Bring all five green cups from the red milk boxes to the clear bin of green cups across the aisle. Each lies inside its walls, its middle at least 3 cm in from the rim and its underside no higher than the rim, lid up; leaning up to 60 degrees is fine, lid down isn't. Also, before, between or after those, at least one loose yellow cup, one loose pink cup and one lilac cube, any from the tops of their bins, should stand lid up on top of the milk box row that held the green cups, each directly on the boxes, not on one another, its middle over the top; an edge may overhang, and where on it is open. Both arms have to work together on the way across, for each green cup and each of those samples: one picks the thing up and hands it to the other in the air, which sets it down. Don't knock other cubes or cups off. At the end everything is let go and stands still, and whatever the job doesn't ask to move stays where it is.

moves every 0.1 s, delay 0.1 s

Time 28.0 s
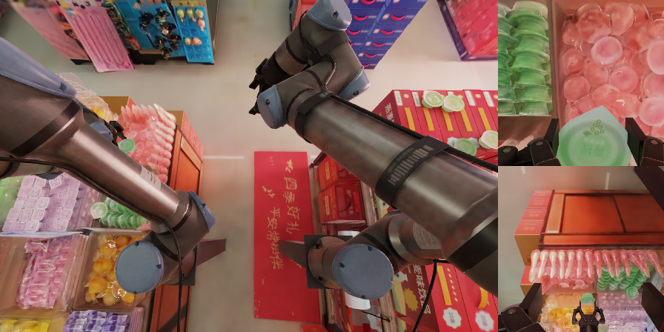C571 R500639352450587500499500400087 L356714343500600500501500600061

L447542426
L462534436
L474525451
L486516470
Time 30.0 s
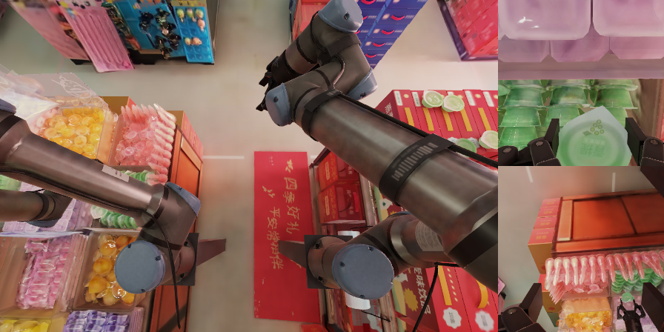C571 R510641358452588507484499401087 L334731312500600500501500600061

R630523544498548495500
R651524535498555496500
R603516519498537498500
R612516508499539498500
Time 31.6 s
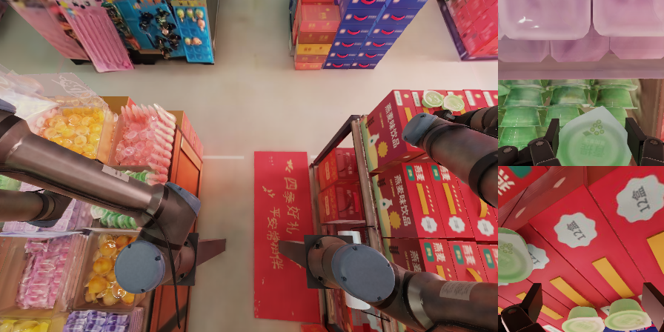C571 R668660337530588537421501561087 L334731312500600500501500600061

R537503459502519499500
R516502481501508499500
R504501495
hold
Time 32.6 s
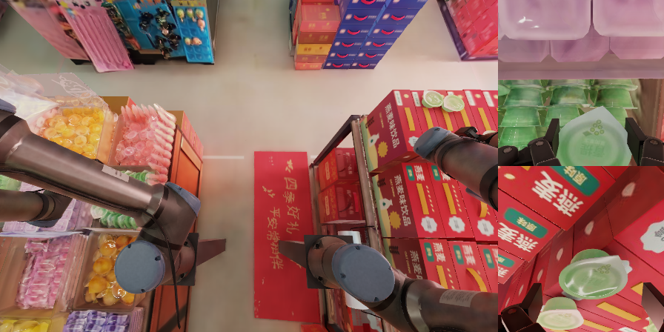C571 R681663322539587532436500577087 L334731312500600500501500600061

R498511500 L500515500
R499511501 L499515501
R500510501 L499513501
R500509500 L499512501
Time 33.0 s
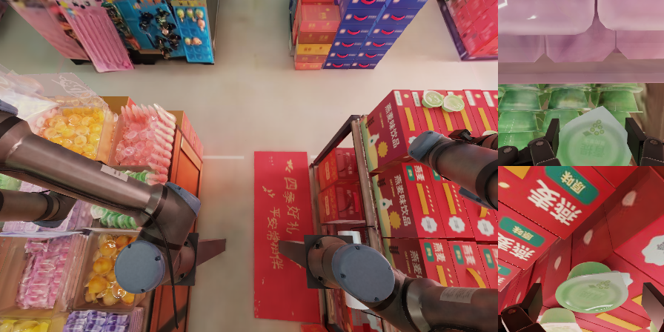C571 R680667322539587532436500577087 L335736312500600500501500600061

R500507500 L499509501
R500506500 L499508501
R500504500 L499506501
L499505501
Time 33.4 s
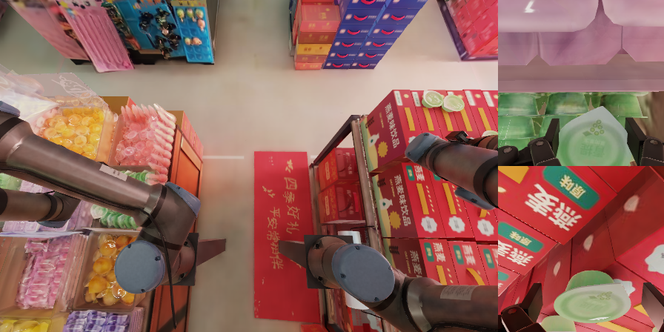C571 R680669322539587532436500577087 L335739312500600500501500600061

R500500500500500500460 L499502501500500501516
R500500500500500500460 L499500501500500501516
R500500500500500500460 L499499501500500500516
R500500500500500500473 L500500501500500500510
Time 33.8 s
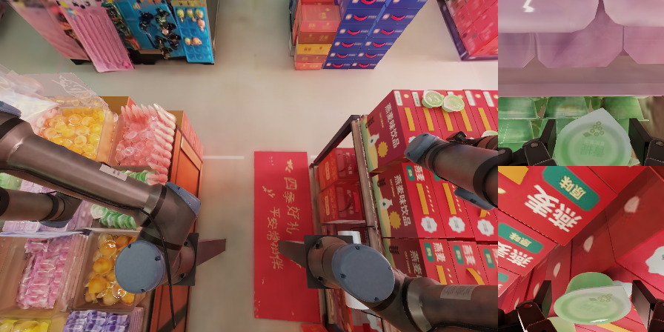C571 R680669322539587532436500577067 L334740312500600500501500600072

R500500500500500500485
R500500500500500500485
R500500500500500500485
hold
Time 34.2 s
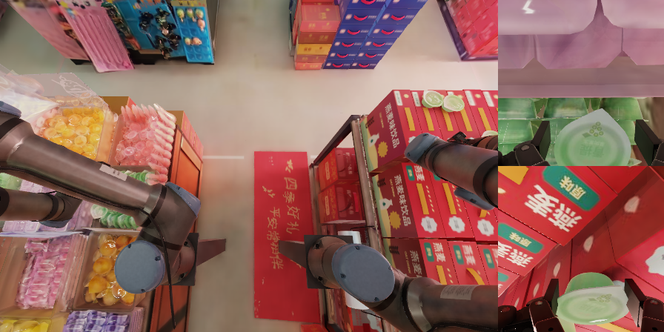C571 R680669322539587532436500577061 L334740312499600500501500600077

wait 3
R500494500 L500494500
R500488500 L500488500
R500483501 L499482500
R501482501 L499482500
R501482501 L499482500
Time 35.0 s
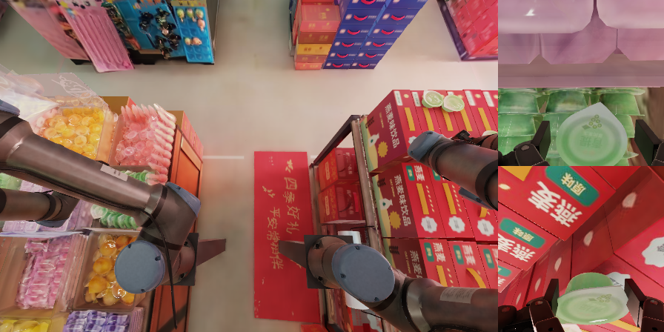C571 R680666322539587532436500577061 L334736312500600500501500600077

R501481501 L499482500
R500481501 L499481500
R500484501 L499485500
R500491501 L499491500
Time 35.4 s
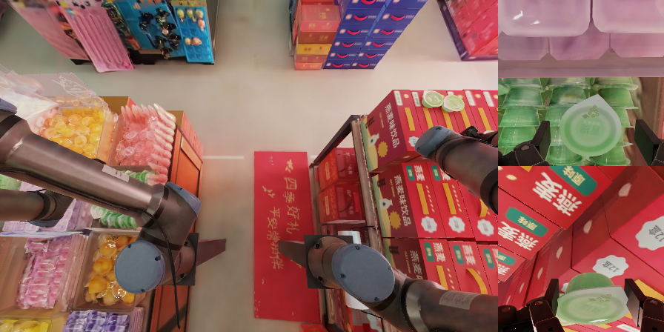C571 R680660322539587532436500577061 L335730312500600500501500600077

R501497501 L499496500
L499498500
L499498500
hold
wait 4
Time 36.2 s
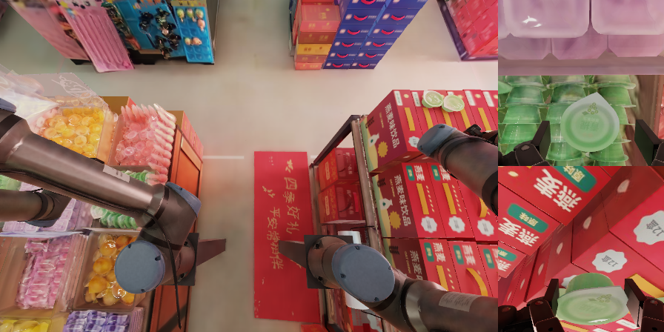C571 R680658323539587532436500577061 L334729312500600500501500600077

hold
R495500506500498500490
R481500522499491501490
R459500545497480501490
R434501565496468502490
R409500578495458502490
R385499583495450502490
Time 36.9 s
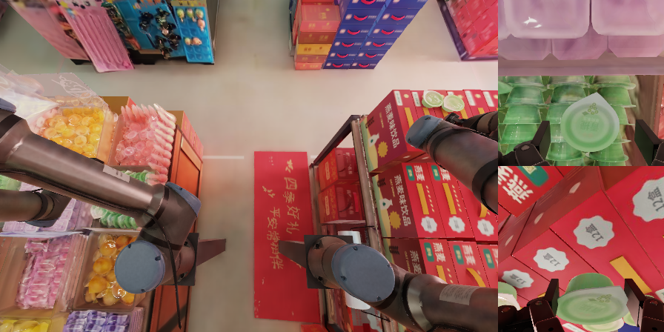C571 R664658339528588538418501557061 L334729312500600500501500600077

R362497581495444501490
R405498550497463500490
R394496542498461501490
R374495535499454501490
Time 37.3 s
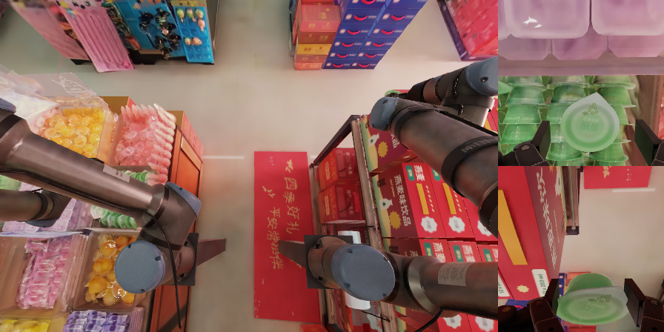C571 R623658363503591542400502503060 L334729312500600500501500600077

R385495531499458501490
R383494517500458501490
R370492505500455502490
R382492503500459502490
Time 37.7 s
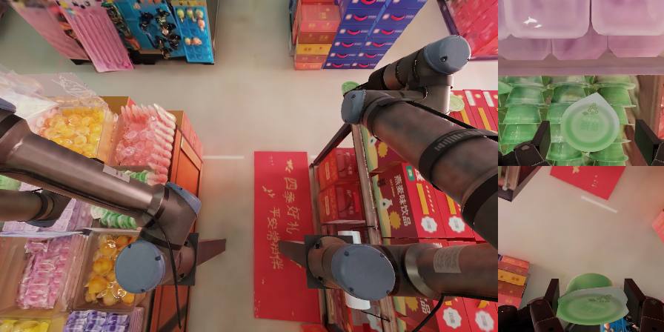C571 R581656372480591537412500452060 L334729312500600500501500600077

R390491490501461502490
R387490479502459503490
R398491480502464503490
R412491473501468503490
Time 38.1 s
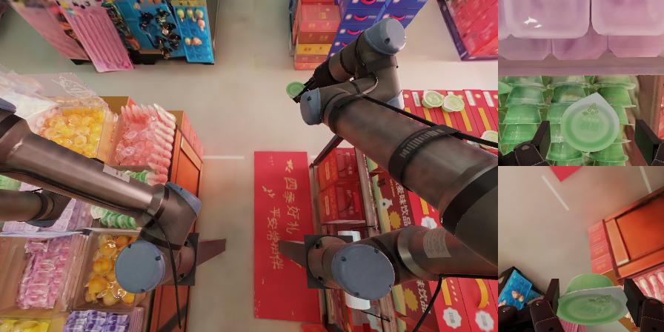C571 R537653369461589522450499413060 L334729312500600500501500600077

R417490467501469503490
R398488457502461504490
R427491463502471504490
R456494476501482502490
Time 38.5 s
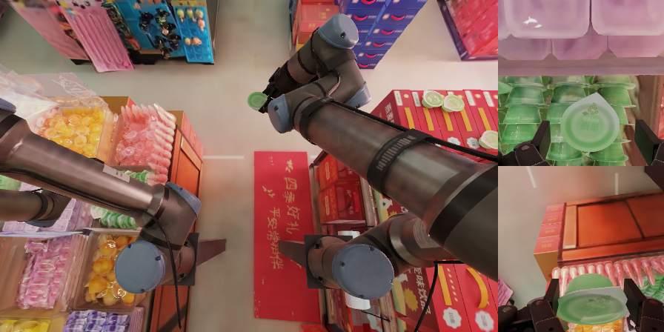C571 R507649357452587505488499401060 L334729312500600500501500600077

R481497488500492501490
R495499497
hold
hold
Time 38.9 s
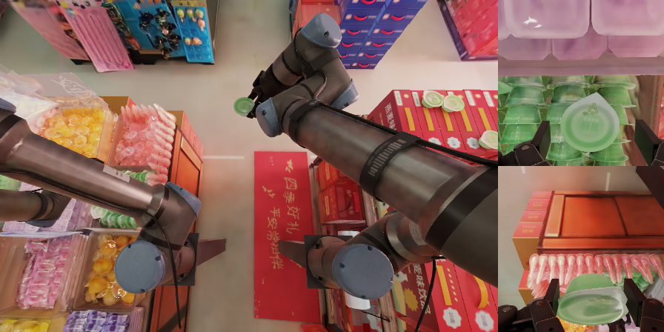C571 R499648352450587500499500400060 L334729312500600500501500600077

hold
L502498504
L508493515
L517484533
L529475550
L542466564
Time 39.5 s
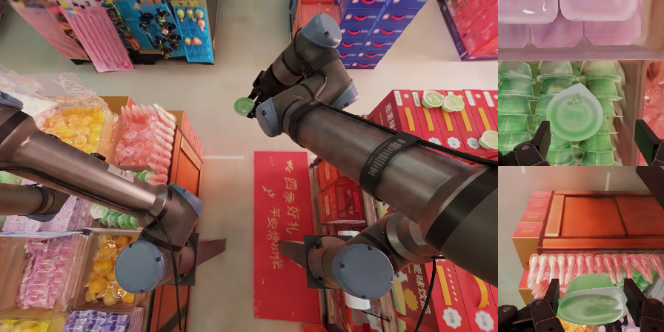C571 R499648352450587500500500400060 L338725319500600500501500600077

L557458573
L573450579
L590443579
L606438575
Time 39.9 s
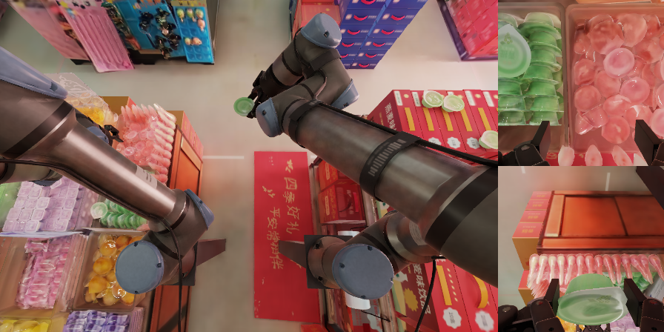C571 R499648352450587500500500400060 L359710345500600500501500600077

L620434566
L632431553
L588455529
L591454518
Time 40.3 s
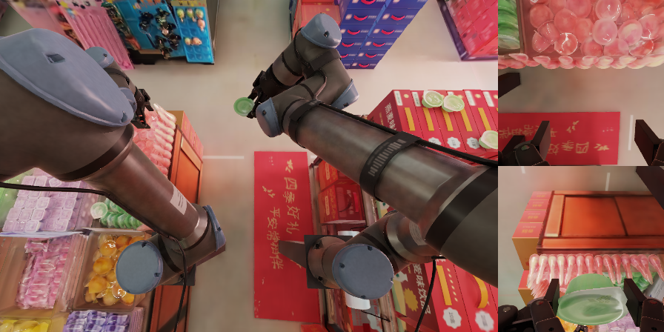C571 R499648352450587500500500400060 L401687368499600500501500600077

L603449509
L593454508
L589456496
L593454485
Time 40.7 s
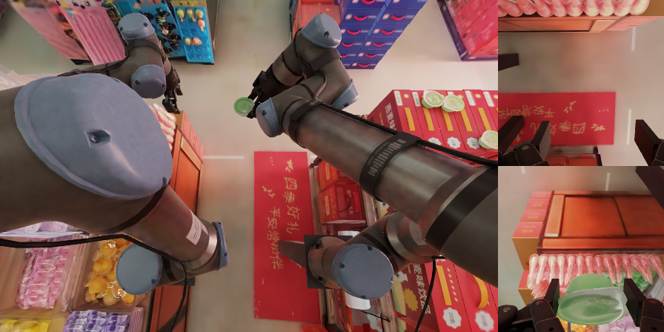C571 R499648352450587500500500400060 L433670372499600500501500600077

L624437473
L607444465
L590452461
L571461463
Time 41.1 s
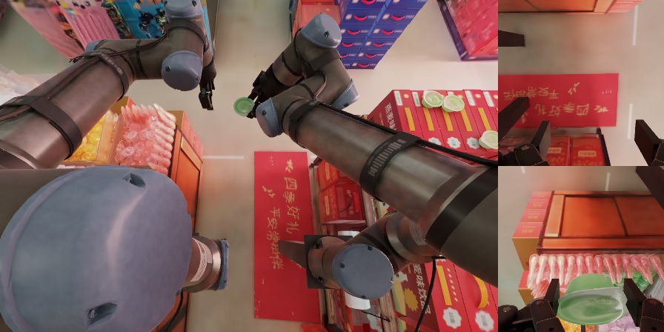C571 R499648352450587500500500400060 L471651362499600500501500600077

L552470469
L531482480
L514492491
L504499498
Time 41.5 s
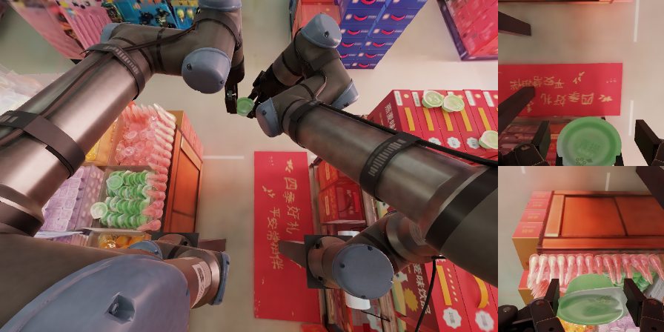C571 R499648352450587500500500400060 L488641353499600500501500600077

hold
hold
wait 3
L504504500500500500511
L507507500500500500511
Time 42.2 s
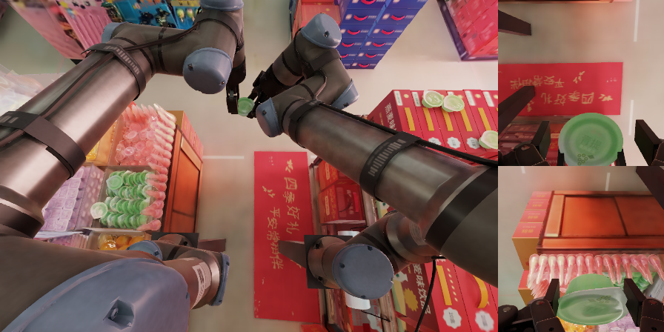C571 R499648352450587500500500400060 L489641352499600500501500600077

L508509499500500500511
L506510498
L503511498
L501512499
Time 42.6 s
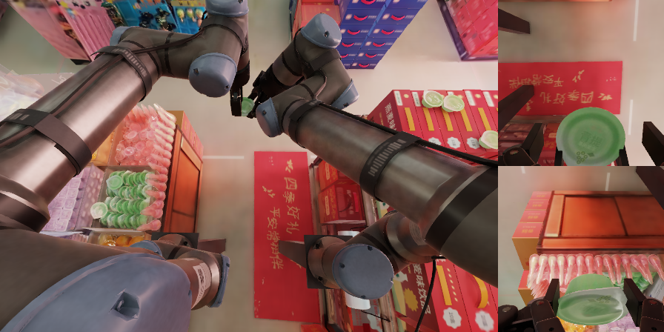C571 R499648352450587500500500400060 L491644353499600500501500600087

L499511499
L500509499
L500507499
L500506499
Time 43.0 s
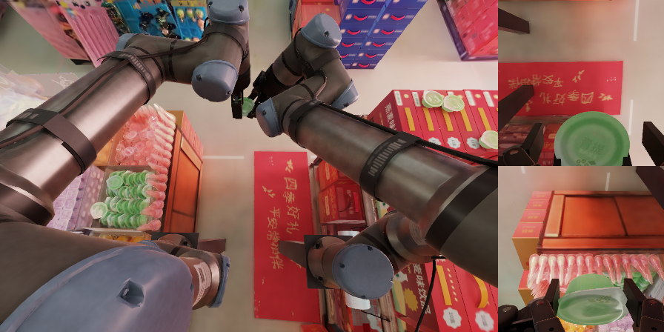C571 R499648352450587500500500400059 L491647352499600500501500600087

L499504499500500500460
L499503499500500500460
L499502499500500500460
L499501499500500500474
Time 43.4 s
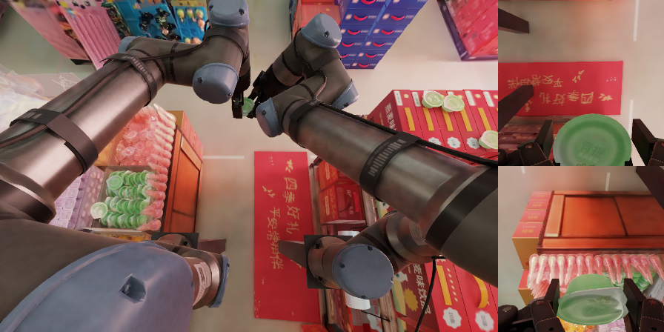C571 R499648352450587500499500400059 L492648352500600500501500600067

L499501500500500500484
L499500500500500500484
L499500500500500500484
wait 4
R500499499500500500529
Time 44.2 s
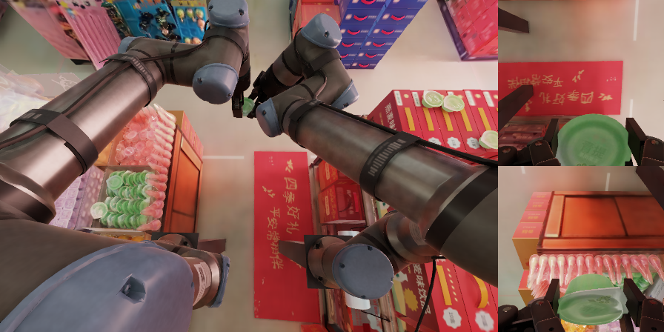C571 R499649352450587500499500400059 L492648352500600500501500600062

R500499499500500500529
R500499499500500500529
R500500500500500500520
R500500500500500500508
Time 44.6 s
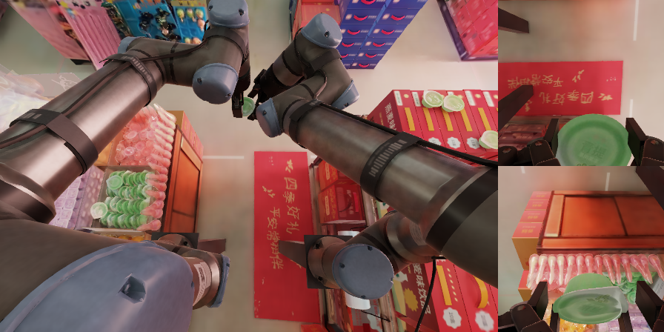C571 R499648352450587500499500400083 L491648352500600500501500600062

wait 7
R500495500 L500497500
R501489500 L500494500
R501483501 L500491500
R501481501 L500490500
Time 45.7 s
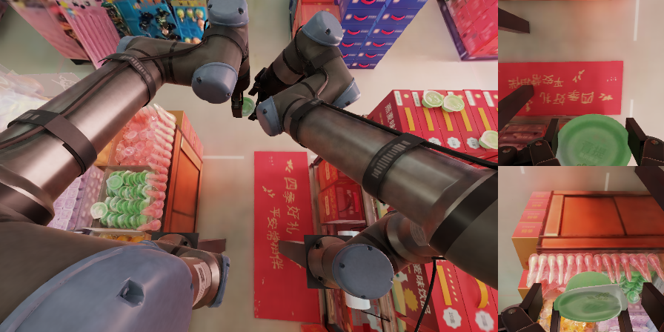C571 R499646352450587500499499400087 L491647352500600500501500600062

R501482501 L500490500
R501482500 L500490501
R501487501 L500492501
R501492501 L500495501
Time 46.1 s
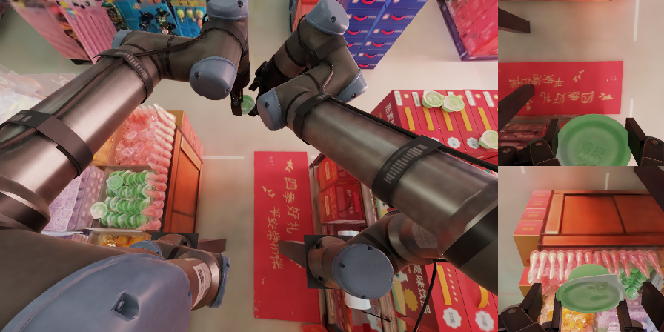C571 R499640352450587500499500400087 L491644352500600500501500600062

R500498501
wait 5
L497502502
L487508507500498500490
L471518514500494500490
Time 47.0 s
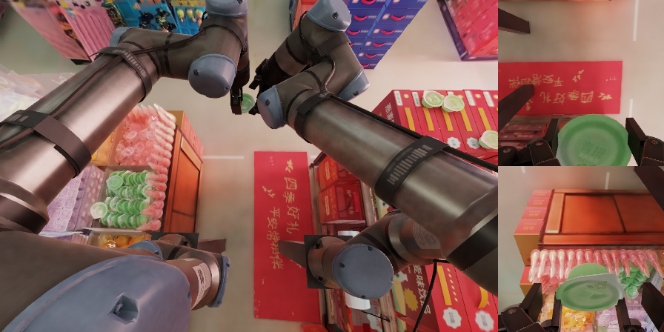C571 R500639352450587500500500400087 L491643353500600500500500600062

L452529519499490500490
L436537522499487500490
L421544522499485500490
L408550517500483500490
